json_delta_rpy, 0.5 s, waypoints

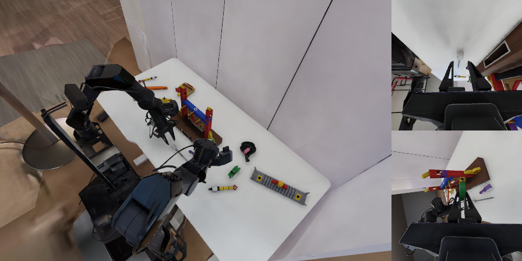R 325 -184 211, 69 51 -51, -26 -48 -84, 10. L 281 10 51, 3 -46 -89, 100 5 1, 35. Camera 30 -471 900, 37 43 -82, 76 -65 0

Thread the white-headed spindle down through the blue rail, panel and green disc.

{"right": {"grip": 0.00}, "left": {"position": {"x": 3.3, "y": -15.0, "z": -32.6}, "rotation": {"roll": 0.0, "pitch": 0.2, "yaw": -0.4}, "grip": 0.37}}
